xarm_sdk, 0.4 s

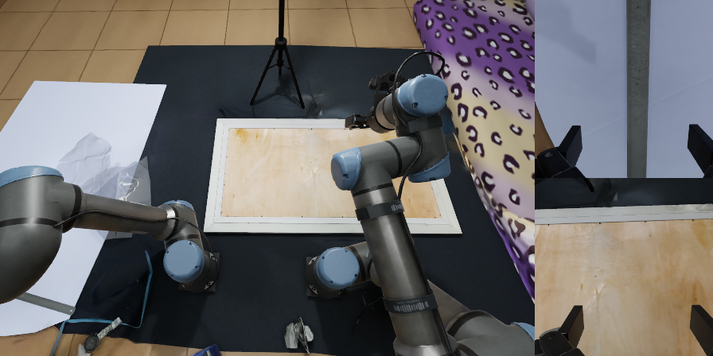R 369 -303 424, 47 0 -88, 0 -100 0, 88. L -120 887 88, 0 0 -100, 98 -19 0, 87. Camera -137 -40 1051, 46 3 -89, 4 -100 -1
right.set_servo_cartesian([368.9, -302.5, 424.3, 179.9, -28.2, 0.0])
right.set_gripper_position(850)
left.set_servo_cartesian([-120.1, 886.8, 88.5, -179.9, -0.1, 79.0])
left.set_gripper_position(846)

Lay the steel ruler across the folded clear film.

left.set_servo_cartesian([-116.4, 886.0, 71.3, -179.8, -0.3, 79.0])
left.set_gripper_position(635)
